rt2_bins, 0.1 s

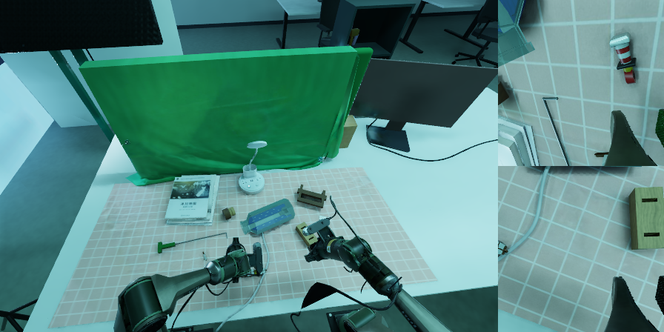R 222 -209 160, 40 15 -91, 36 -93 0, 28. L 237 77 76, 37 10 -92, -93 7 -37, 28. Camera -42 31 916, 66 -4 -75, -8 -100 -2

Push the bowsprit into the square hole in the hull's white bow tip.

0 128 128 128 128 128 128 181 129 131 127 123 127 141 184
